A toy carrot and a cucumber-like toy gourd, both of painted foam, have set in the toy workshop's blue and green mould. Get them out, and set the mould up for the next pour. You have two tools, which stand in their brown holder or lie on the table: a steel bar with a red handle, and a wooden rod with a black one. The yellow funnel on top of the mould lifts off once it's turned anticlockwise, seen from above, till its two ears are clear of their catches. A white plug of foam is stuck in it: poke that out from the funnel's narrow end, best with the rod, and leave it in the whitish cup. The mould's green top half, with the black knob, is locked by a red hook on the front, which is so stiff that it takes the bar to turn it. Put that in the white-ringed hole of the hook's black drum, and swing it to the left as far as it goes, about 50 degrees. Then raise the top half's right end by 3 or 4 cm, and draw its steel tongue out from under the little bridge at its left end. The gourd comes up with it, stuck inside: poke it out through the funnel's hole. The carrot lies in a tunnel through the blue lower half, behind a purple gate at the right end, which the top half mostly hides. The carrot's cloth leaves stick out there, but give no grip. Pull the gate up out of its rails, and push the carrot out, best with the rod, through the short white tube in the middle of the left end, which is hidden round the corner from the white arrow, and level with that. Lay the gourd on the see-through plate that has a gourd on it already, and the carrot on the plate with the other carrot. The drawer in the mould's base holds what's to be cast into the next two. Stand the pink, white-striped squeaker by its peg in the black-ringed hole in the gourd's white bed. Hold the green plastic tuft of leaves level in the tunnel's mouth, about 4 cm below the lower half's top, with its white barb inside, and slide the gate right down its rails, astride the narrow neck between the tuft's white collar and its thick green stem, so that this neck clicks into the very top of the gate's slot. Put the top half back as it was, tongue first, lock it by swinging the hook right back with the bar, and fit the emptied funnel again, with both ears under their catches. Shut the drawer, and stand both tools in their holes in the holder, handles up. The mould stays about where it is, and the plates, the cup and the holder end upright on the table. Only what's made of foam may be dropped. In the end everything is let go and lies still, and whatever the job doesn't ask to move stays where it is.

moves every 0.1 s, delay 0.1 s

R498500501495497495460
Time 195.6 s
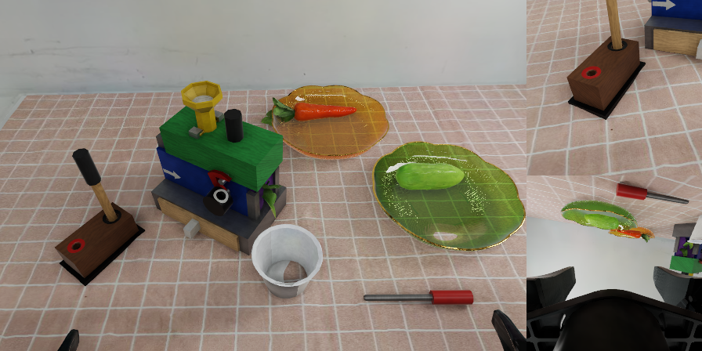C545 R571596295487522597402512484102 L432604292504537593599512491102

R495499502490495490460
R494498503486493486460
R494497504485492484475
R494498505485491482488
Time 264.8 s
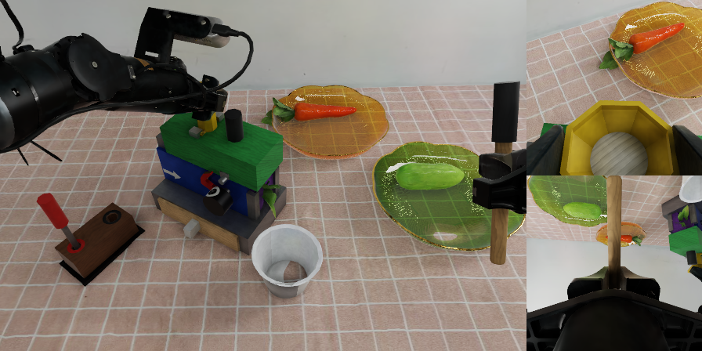C545 R556568318486553584401499484013 L477578367534558574591499459056

L498499499501476499490
L498499499501476499490
L498499499501475500490
L497499500500475500490
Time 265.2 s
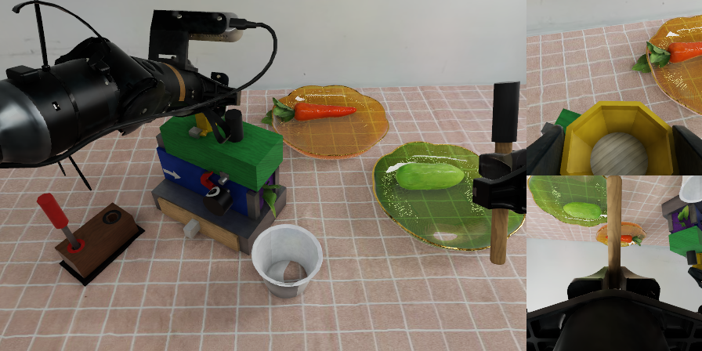C545 R556568318486553584401499484013 L476578367513558580599499484056

L497499499500476500490
L498499499501476500490
L498499499501476500490
L497499498500476500490
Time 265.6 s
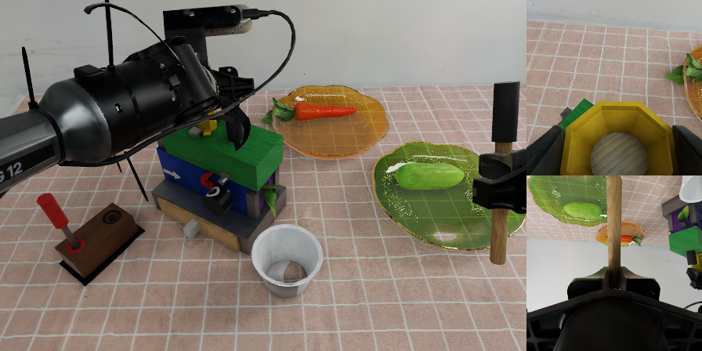C545 R556568318486553584401499484013 L476578367490558581599498513056

L497499498500476501490
L497499498500476501490
L498495498500484501490
L499491498500493501490
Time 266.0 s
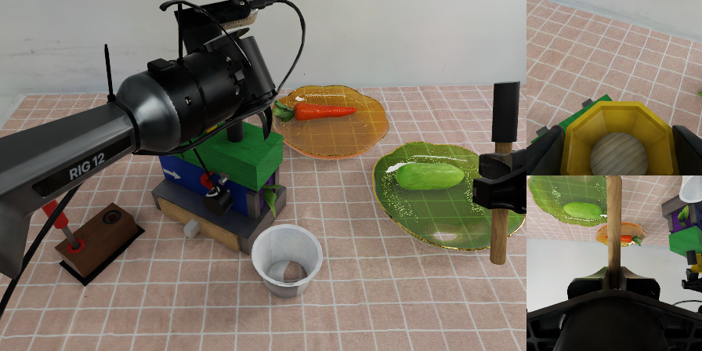C545 R556568318486553584401499484013 L475578367469558575592498539056

L499486498
L499484498
L499480497
L499476497
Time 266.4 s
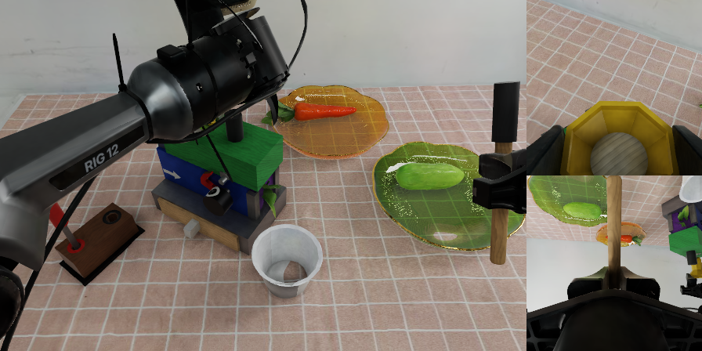C545 R556568318486553584401499484013 L475573367467557575590496543056

L499484497
L500494497499500503490
L500501498
L501502499
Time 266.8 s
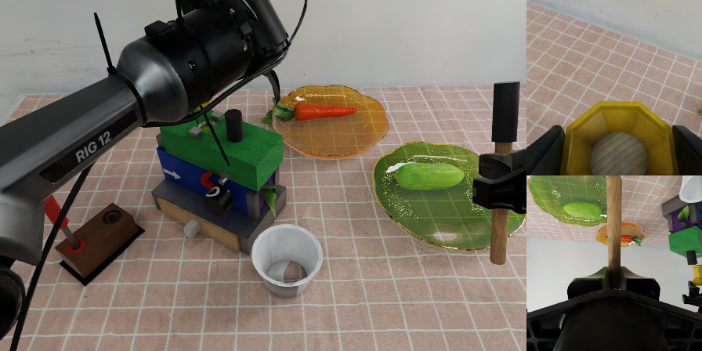C545 R556568318486553584401499484013 L475567366466557574590497544056

hold
hold
hold
hold
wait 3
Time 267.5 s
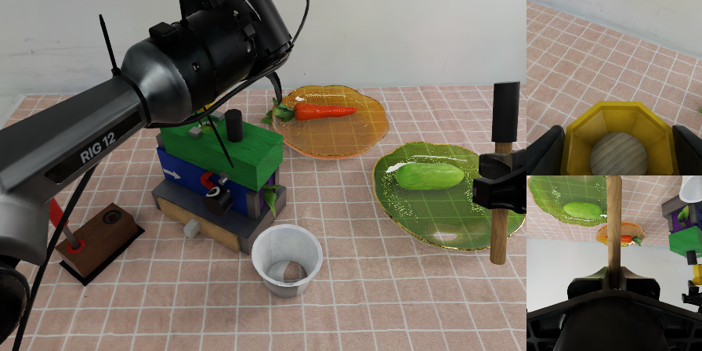C545 R556568318486553584401499484013 L475568366465558574590498544056

hold
hold
hold
hold
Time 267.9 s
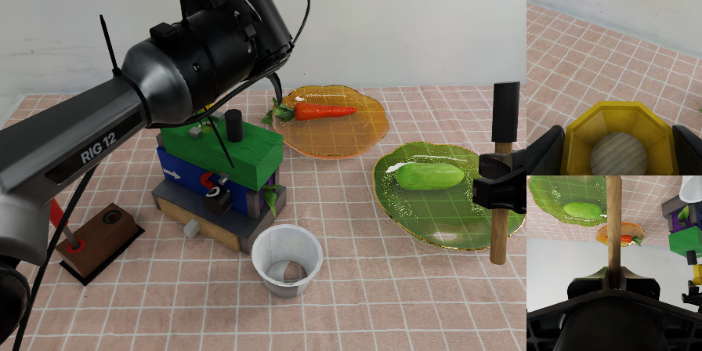C545 R556568318486553584401499484013 L475568366465557574590499543056

R494506498498499504490 L503489491501502495490
R488512497496499509490 L507478482502504491490
R483515496495498513490 L510468475504506487490
R479517495493498518490 L513472470502507482490
R477519494492499521490 L516482467499507478490
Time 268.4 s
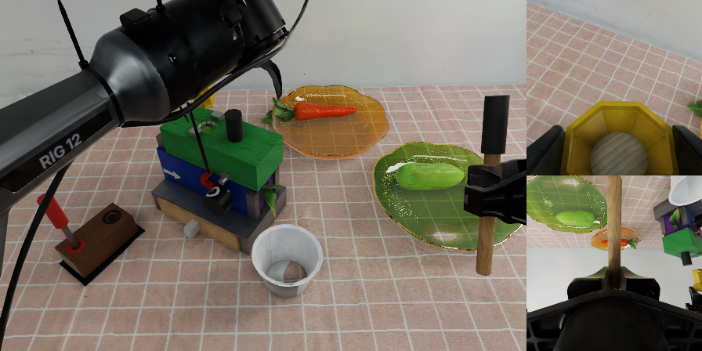C545 R553572317481555581402490484013 L476562361471558576591492540056

R476519494493500522490 L519501468493506476490
R477517495493501522490 L521516470489505476490
R480515497493503523490 L522525472487503477490
R481513499493503524490 L521529473486501477490
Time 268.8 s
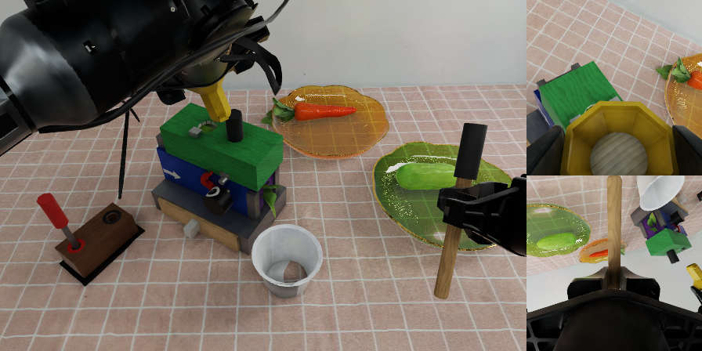C545 R546578315469556577407467487013 L481563350489569572589475537056

R484511501494505524490 L519528474486500478490
R485510503494506523490 L519527474486499478490
R489509505495507522490 L518524474486497478490
R491508507495509522490 L518522474486496477490
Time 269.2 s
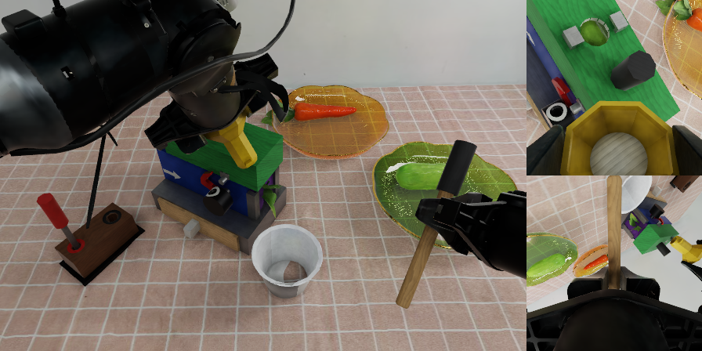C545 R542581314459552575418443494013 L486574341504581558583465543056

R495508510495511521490 L518519474486495477490
R498508512495512521490 L518517474486494477490
R503508513496514520490 L519515475486493477490
R506509513496515519490 L520513477486492477490
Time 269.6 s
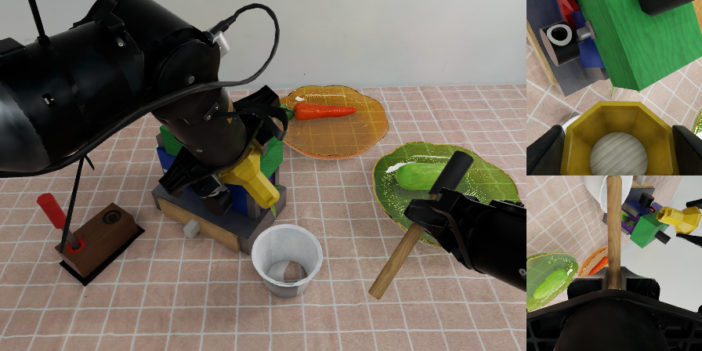C545 R541585316457546577433426507013 L491583331518588544573458554056

R511510514496516518490 L522512480486491478490
R514511514496518516490 L524511482487491478490
R518513514496520515490 L526510486488490477490
R522514514496521512490 L527510489488489477490
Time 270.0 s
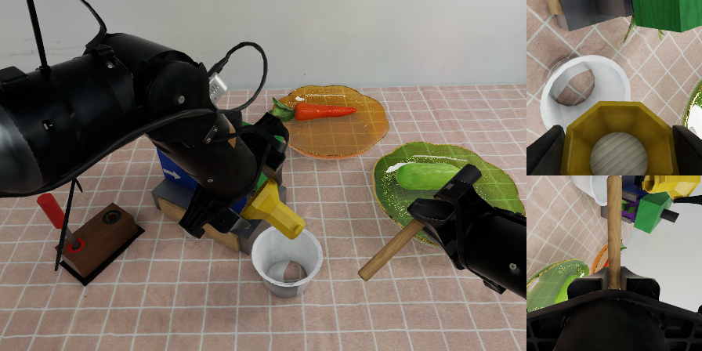C545 R544589320461543581451416521013 L497590323533589530560455567056

R527516514496522510490 L526509494489487478490
R530518513496522508490 L526509498489485478490
R531520513496522507490 L524511502489483479490
R532520514496522507490 L523513505488482480490
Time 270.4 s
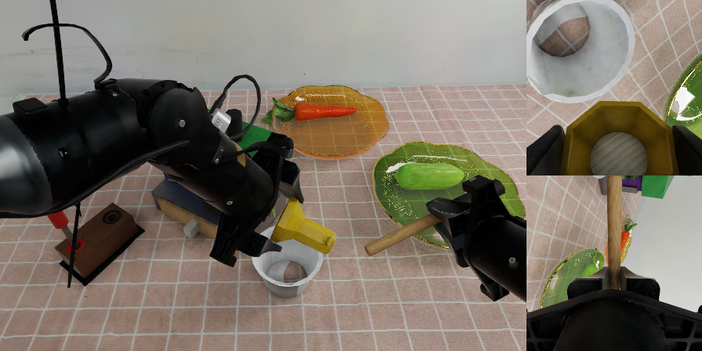C545 R552594324476543587469412535013 L505595319548585524542454579056

R527520518496521506490 L519514508488481482490
R522518520497519506490 L515513510490482484490
R515513517498514504490 L510509510493485487490
R502505511500509503490 L507508511494485489490
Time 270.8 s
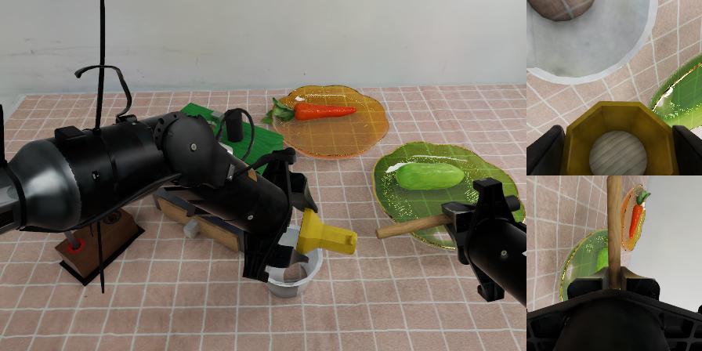C545 R560601329492546588483412545013 L511600319557579522521460589056

R493501506501505501490 L506507512494485490490
R489500503 L505507512494485491490
R491500502 L503505510495488492490
R496500502 L501505510496489493490
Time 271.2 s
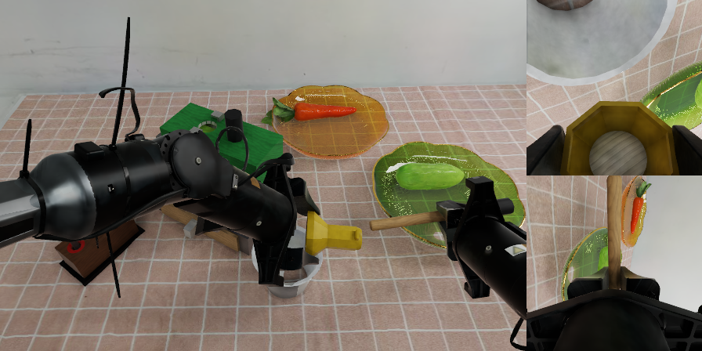C545 R558602330496546589488412545013 L514604320560576524507465593056

R499499503 L500505510496489494490
R500499503 L500505511496488494490
R500499503 L500506511496488494490
R500500502 L499506511496487494490
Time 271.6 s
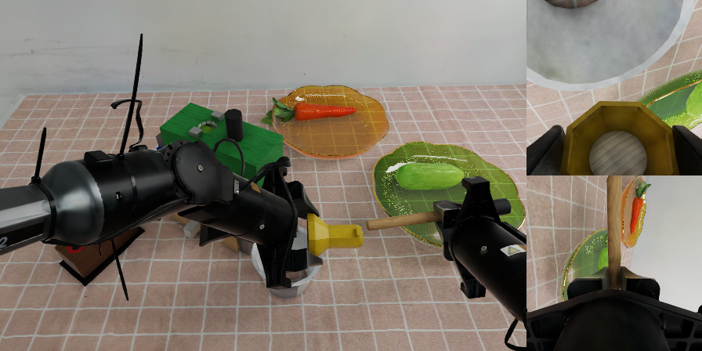C545 R558602330497546589488412545013 L514606321562574526498468595056

R500500502 L499504509497490495490
R500499502 L499501508498493496490
L499499507499495497490
L498498507499495497490
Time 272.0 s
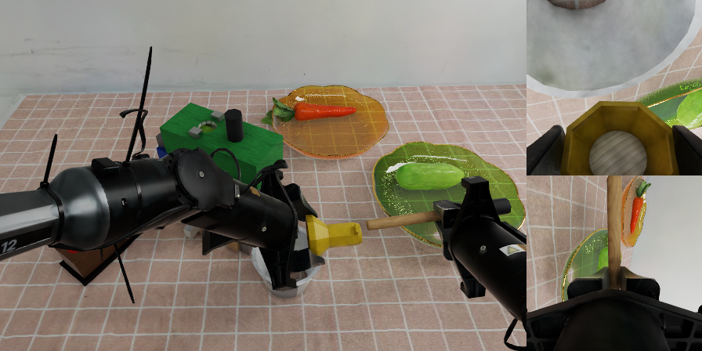C545 R558602330497546589488412545013 L515608322562573527492471595056

L498498507500496498490
L498498507500496498490
L498499506500496498490
L498499506500496498490
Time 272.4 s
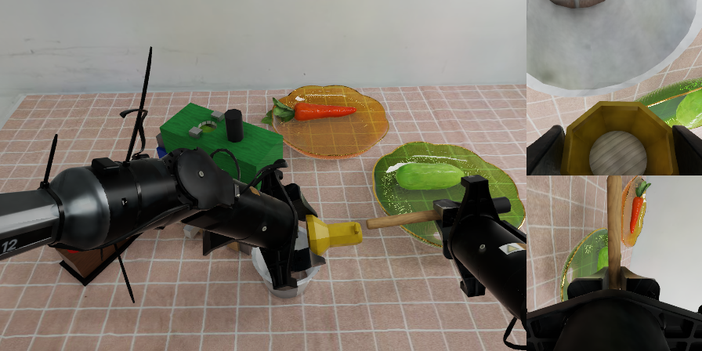C545 R558602331497546589487412545013 L515608322562573527491472596056

L498499507500496498490
L498498507500496498490
L498498507500496498490
L498498507500496498490
L498498507500496498490
L498498507500496498490
L498499506500497498490
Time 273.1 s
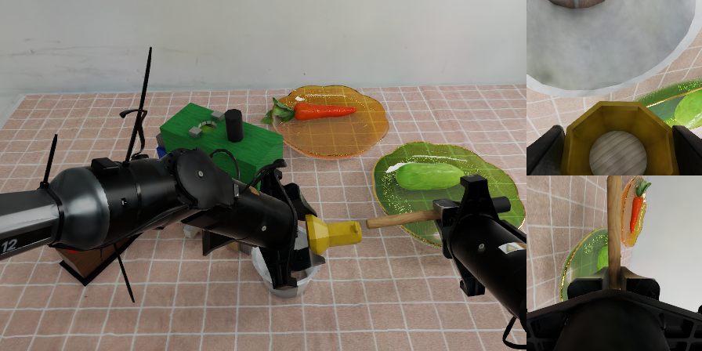C545 R558602331498546589487412545013 L515607322562573528490472595056

L499499504
hold
hold
hold
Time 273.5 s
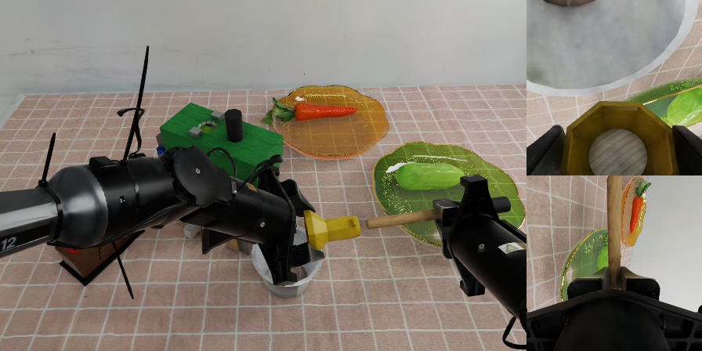C545 R558602331498546589487412545013 L514607323563572529488472595056

hold
R494501499
R489501499
R486501498
R486501498
R486501498
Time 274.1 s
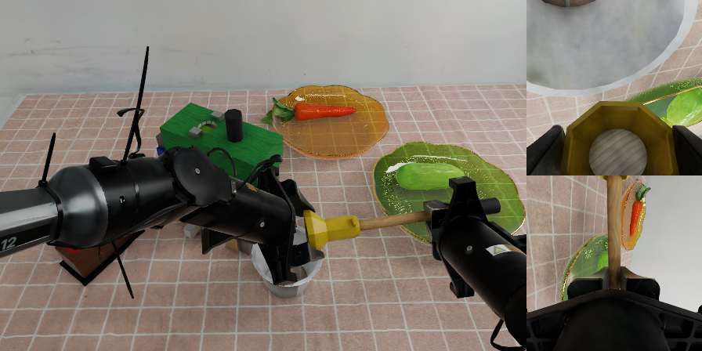C545 R554602330497546589487412545013 L514607324563572529488472595056

R486501498
R484501498
R483502498
R489501499
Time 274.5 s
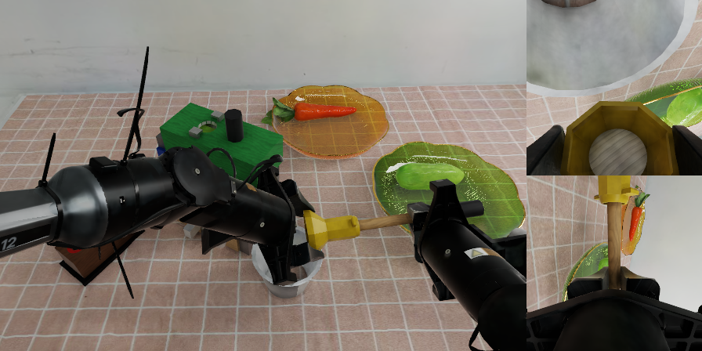C545 R548602330497546589487412545013 L514607324563572529488472595056

R490501499
R488501499
R485502498 L502499499
R487501498 L502499498
